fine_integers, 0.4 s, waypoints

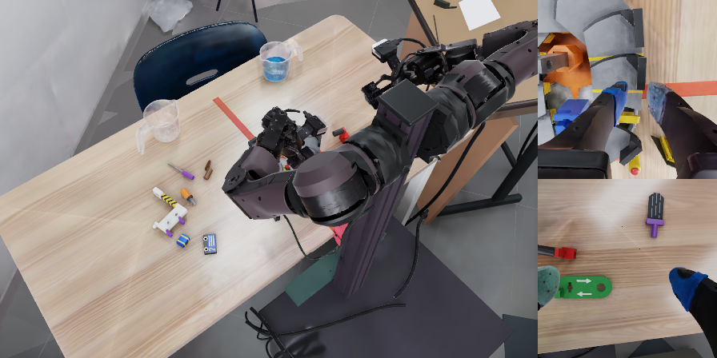R 259 -272 173, 50 -11 -86, -4 -99 10, 93. L 260 -18 69, -5 -33 -94, -100 4 3, 17. Camera -261 462 1105, 43 -31 -85, -59 -81 0
25880,-27174,17269,29304,-258,7970,9263,26011,-1808,6853,19833,-20550,3043,1717

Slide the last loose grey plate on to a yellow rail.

25879,-27173,17268,29310,-270,7948,9235,25720,-1636,7294,19678,-20609,2915,1696
